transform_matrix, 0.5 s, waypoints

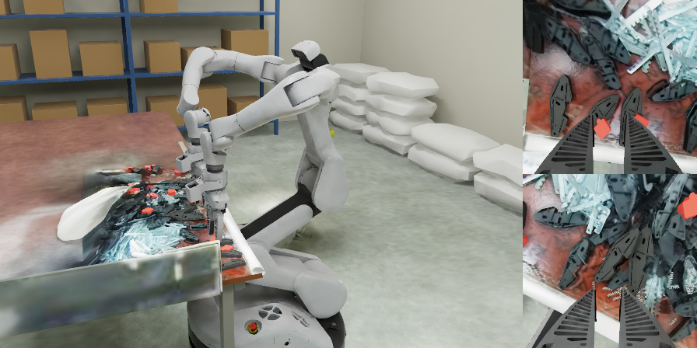R 256 -63 70, -1 1 -100, 43 -90 -1, 41. L 279 232 70, 2 -5 -100, 15 -99 6, 52. Base. Camera 636 1673 828, -32 -88 -34, -94 34 0
right matrix: 0.903 0.430 -0.008 0.256 0.430 -0.903 0.007 -0.063 -0.005 -0.010 -1.000 0.070; gripper: 0.041
left matrix: 0.988 0.152 0.016 0.279 0.152 -0.987 -0.054 0.232 0.008 0.055 -0.998 0.070; gripper: 0.052
base: 0.000 0.000 0.000

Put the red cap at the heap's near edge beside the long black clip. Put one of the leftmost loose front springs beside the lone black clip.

right matrix: 0.511 0.859 0.000 0.305 0.859 -0.511 0.008 -0.216 0.007 -0.004 -1.000 0.070
left matrix: 0.911 0.404 0.084 0.256 0.412 -0.902 -0.130 0.040 0.023 0.154 -0.988 0.064
